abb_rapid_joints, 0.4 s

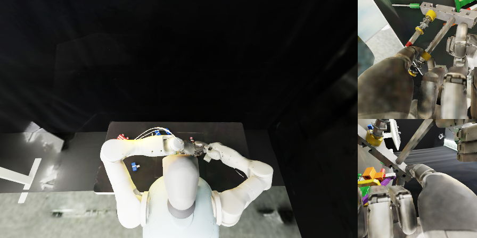R joints 76 -55 -13 94 -14 15 1, 408 -52 187, -26 97 3, -63 -19 76, 8, tips -32 -89 196, -31 -105 199, -18 -76 102, 2 -77 94, 20 -85 82. L joints 117 -28 -27 110 -96 14 8, 330 -68 235, -2 -2 -100, 42 -91 1, 17, tips -43 87 193, -43 113 194, -20 77 100, 0 79 94, 18 86 83. Camera -91 25 1366, 54 -2 -84, -2 -100 1
T_ROB_R: MoveAbsJ [75.9,-54.5,-12.6,93.7,-14.3,14.9,1.3], vmax, fine, tool0;
T_ROB_R: g_MoveTo 7.7;
T_ROB_R: Set_thumb [-31.9,-89.1,195.9];
T_ROB_R: Set_index [-31.0,-105.1,198.9];
T_ROB_R: Set_middle [-17.6,-75.6,101.6];
T_ROB_R: Set_ring [2.5,-77.4,93.8];
T_ROB_R: Set_little [20.0,-85.0,82.0];
T_ROB_L: MoveAbsJ [116.9,-27.7,-26.6,110.3,-95.9,14.2,7.8], vmax, fine, tool0;
T_ROB_L: g_MoveTo 17.0;
T_ROB_L: Set_thumb [-43.5,86.8,193.0];
T_ROB_L: Set_index [-43.3,112.7,194.2];
T_ROB_L: Set_middle [-20.4,77.3,100.2];
T_ROB_L: Set_ring [-0.4,79.2,94.0];
T_ROB_L: Set_little [17.9,85.9,82.7];

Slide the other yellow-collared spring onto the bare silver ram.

T_ROB_R: g_MoveTo 0.0;
T_ROB_R: Set_thumb [-31.8,-89.3,195.7];
T_ROB_R: Set_index [-30.9,-104.6,198.6];
T_ROB_R: Set_ring [2.4,-77.5,93.7];
T_ROB_L: MoveAbsJ [114.1,-26.8,-29.1,104.9,-99.4,10.7,10.9], vmax, fine, tool0;
T_ROB_L: g_MoveTo 0.0;
T_ROB_L: Set_middle [-20.5,77.4,100.0];
T_ROB_L: Set_ring [-0.5,79.2,93.9];
